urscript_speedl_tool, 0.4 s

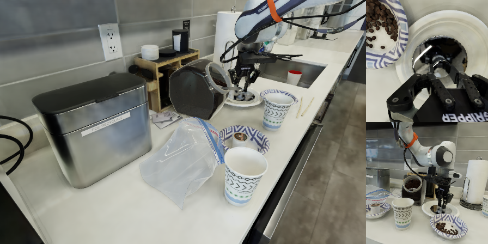R 262 364 839, 0 100 0, -99 0 -12, 38. Camera 408, 0 54 84, 100 -1 0

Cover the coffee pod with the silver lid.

speedl(in_tool([0.000, 0.000, 0.000, 0.00, 0.01, 0.00]), a=5)
rq_move(255)
